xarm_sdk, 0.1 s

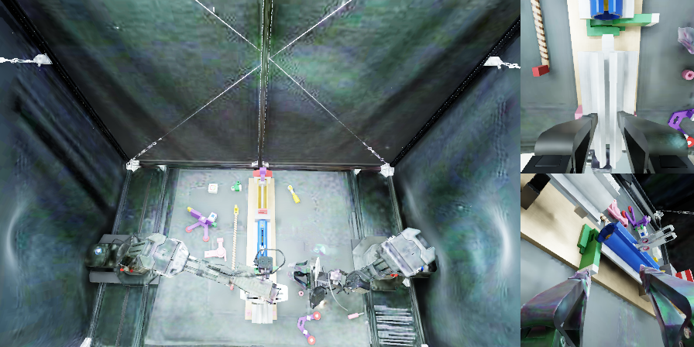R -45 -125 95, 20 93 -32, 62 14 77, 48. L -140 -13 120, 1 1 -100, 0 -100 -1, 21. Camera -208 17 1216, 45 -1 -89, 2 -100 2
right.set_servo_cartesian([-44.7, -125.0, 94.8, 112.5, -33.2, 155.3])
right.set_gripper_position(674)
left.set_servo_cartesian([-139.7, -13.0, 119.6, -179.5, -0.5, -0.3])
left.set_gripper_position(295)

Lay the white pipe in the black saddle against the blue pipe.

right.set_gripper_position(682)
left.set_servo_cartesian([-140.7, -14.0, 117.7, -180.0, -0.6, 0.2])
left.set_gripper_position(0)
